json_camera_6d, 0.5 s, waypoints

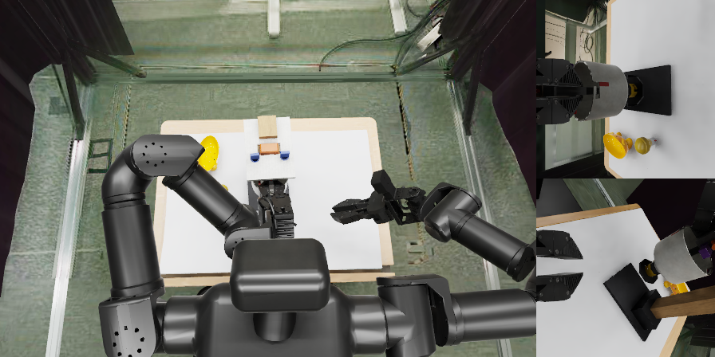R 206 104 1217, -74 18 64, 37 -70 62, 20. L 8 19 1113, -5 -42 90, -100 6 -3, 12. Camera 1334, 1 -34 -94
{"right": {"position": [0.206, 0.104, 1.217], "rotation": [-0.561, -0.694, -0.452, 0.365, -0.697, 0.617], "gripper": 0.020}, "left": {"position": [0.008, 0.019, 1.113], "rotation": [0.037, 0.904, 0.425, -0.998, 0.057, -0.033], "gripper": 0.012}}

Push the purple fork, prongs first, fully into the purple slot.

{"right": {"position": [0.205, 0.103, 1.217], "rotation": [-0.559, -0.694, -0.453, 0.365, -0.697, 0.617], "gripper": 0.020}, "left": {"position": [0.005, 0.004, 1.118], "rotation": [0.047, 0.903, 0.427, -0.997, 0.070, -0.037], "gripper": 0.000}}
